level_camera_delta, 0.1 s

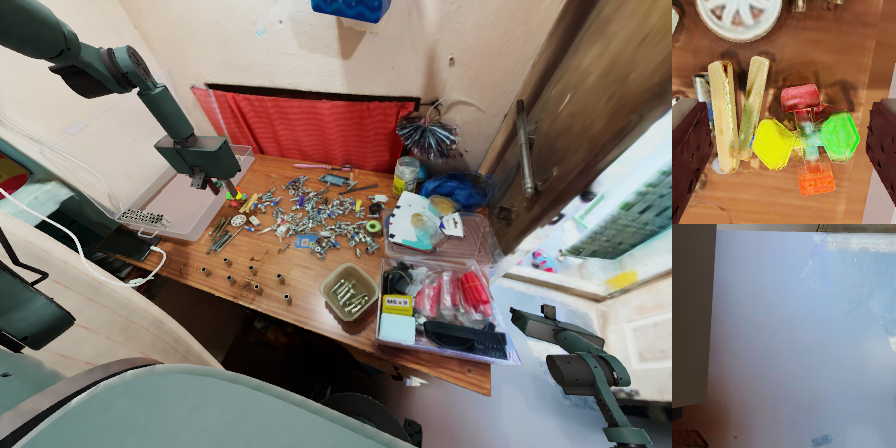R 515 775 184, 20 81 55, 94 -2 -33, 86. L -324 388 410, 1 100 0, -97 1 23, 45. Base. Head 20 55. Camera 467, -8 80 59, 100 10 0

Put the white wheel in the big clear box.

R500500500500500500500 L510503484500493500499 B500500500
